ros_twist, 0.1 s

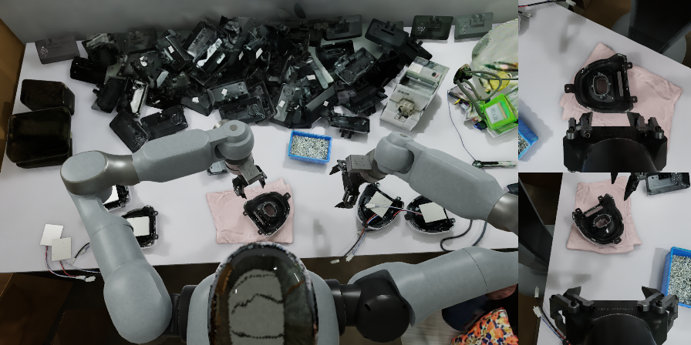R 336 -231 149, -1 37 -93, 100 3 0, 102. L 351 8 117, -17 -17 -97, -50 87 -6, 60. Camera 0 0 1283, 34 -1 -94, -4 -100 -1

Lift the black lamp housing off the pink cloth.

right_twist: {linear: {x: 0.000, y: 0.000, z: 0.000}, angular: {x: 0.00, y: 0.00, z: 0.00}}
right_gripper: {position: 0.102}
left_twist: {linear: {x: -0.066, y: -0.082, z: 0.006}, angular: {x: 0.02, y: 0.11, z: 0.08}}
left_gripper: {position: 0.065}
